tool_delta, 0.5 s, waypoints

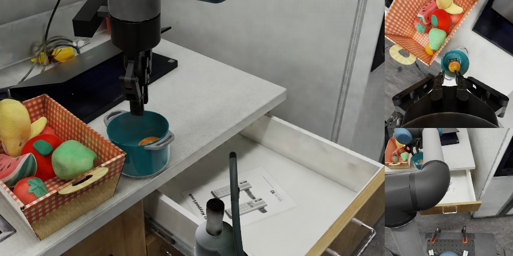R -88 388 632, -3 100 6, 12 -5 99, 28. Camera 746, 0 58 82, 100 0 0

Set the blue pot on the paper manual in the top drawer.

R488578509509495553501
